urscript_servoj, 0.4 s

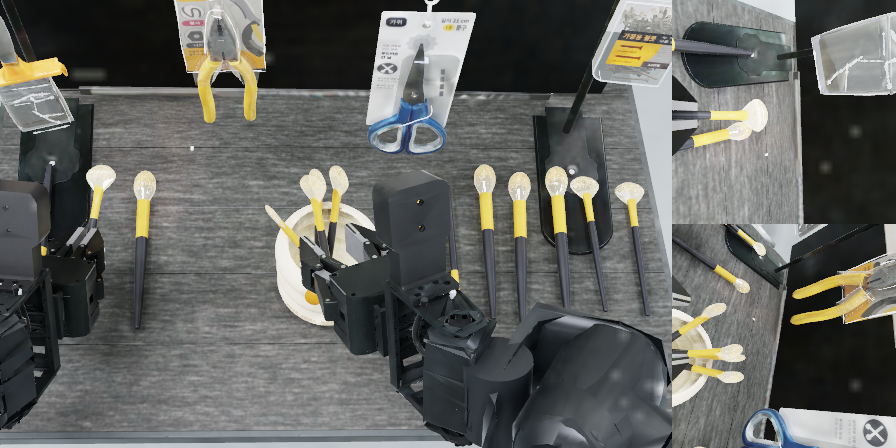R joints -28 -28 58 -100 -63 25 -33, 504 24 163, 72 44 -54, 43 -89 -17, 36. L joints -8 39 -30 -92 53 23 23, 536 267 83, 80 -6 -59, -6 -100 3, 7. Camera 153 29 875, 47 -1 -88, 3 -100 3
servoj([-0.4885, -0.4835, 1.0146, -1.7465, -1.0946, 0.4421, -0.5819]) # right
rq_move(170) # right
servoj([-0.1412, 0.6782, -0.5247, -1.6047, 0.9293, 0.4070, 0.3968]) # left
rq_move(238) # left

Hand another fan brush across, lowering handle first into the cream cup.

servoj([-0.5603, -0.5122, 0.8517, -1.7776, -1.5195, 0.6184, -0.4181]) # right
rq_move(168) # right
servoj([0.0903, 0.7184, -0.5696, -1.8137, 0.6961, -0.0094, 0.3054]) # left
rq_move(255) # left
